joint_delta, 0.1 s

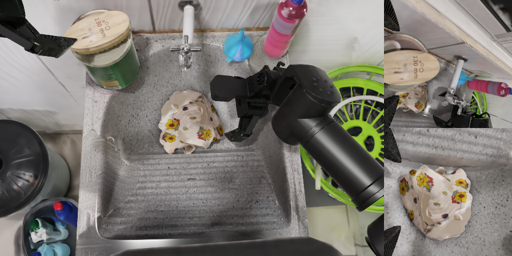R joints -29 -22 46 -76 24 24 65, 430 -74 -83, -1 42 -91, 100 4 0, 95. L joints -48 57 -37 -99 25 44 -63, 534 220 220, 24 -63 -73, -93 -36 0, 95. Camera 153 11 822, 27 -1 -96, -2 -100 0

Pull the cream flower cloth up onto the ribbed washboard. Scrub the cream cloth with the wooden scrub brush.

R488507507521501486504500
